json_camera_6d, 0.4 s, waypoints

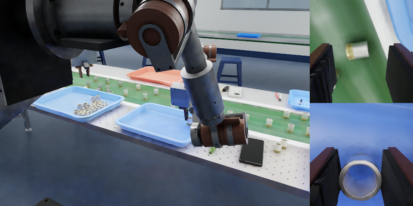R 145 57 1030, 9 81 58, 92 16 -36, 24. L -396 -160 1422, -5 90 44, -81 22 -54, 33. Camera 478, 0 -93 -37
{"right": {"position": [0.145, 0.057, 1.030], "rotation": [0.386, -0.566, 0.728, 0.918, 0.159, -0.364], "gripper": 0.024}, "left": {"position": [-0.396, -0.160, 1.422], "rotation": [0.579, 0.386, -0.718, -0.813, 0.217, -0.540], "gripper": 0.033}}

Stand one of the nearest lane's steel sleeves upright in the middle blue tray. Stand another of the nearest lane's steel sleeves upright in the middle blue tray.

{"right": {"position": [0.144, 0.064, 1.031], "rotation": [0.386, -0.563, 0.731, 0.918, 0.156, -0.365], "gripper": 0.014}, "left": {"position": [-0.411, -0.162, 1.427], "rotation": [0.122, 0.574, -0.810, -0.992, 0.046, -0.117], "gripper": 0.039}}
